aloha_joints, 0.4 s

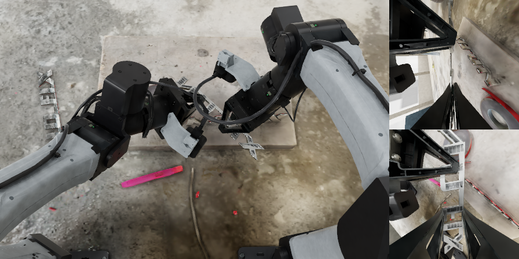R joints 10 91 75 -76 -28 -32, 253 -106 116, -10 47 -88, 63 -65 -42, 36. L joints -32 82 40 14 26 97, 302 -46 110, 44 -79 -43, -31 32 -90, 5. Camera 2 2 700, 37 -6 -93, -2 -100 6
[-0.563, 1.423, 0.691, 0.236, 0.449, 1.686, 0.06, 0.170, 1.589, 1.316, -1.330, -0.497, -0.555, 0.37]

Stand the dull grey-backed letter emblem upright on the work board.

[-0.567, 1.423, 0.688, 0.242, 0.447, 1.679, 0.00, 0.171, 1.589, 1.316, -1.330, -0.496, -0.555, 0.63]
